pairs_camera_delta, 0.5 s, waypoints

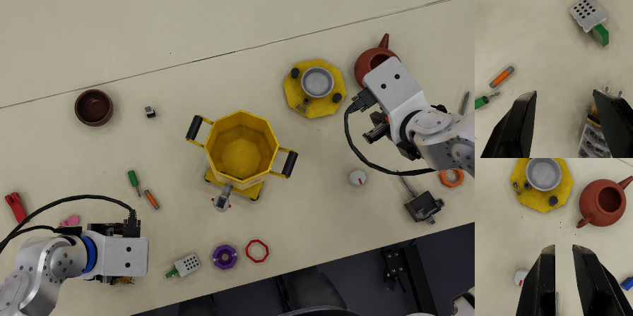R 205 -65 718, -19 -28 94, 82 -58 -1, 14. L -161 137 755, 42 9 90, -4 100 -8, 45. Camera 833, 0 -21 -98

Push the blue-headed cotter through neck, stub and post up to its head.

R: position x=+122 y=+21 z=+56 rotation rx=+18.0 ry=+0.0 rz=+35.4 grip=+6 | L: position x=-57 y=+24 z=-5 rotation rx=-3.8 ry=-22.5 rz=+18.8 grip=+1
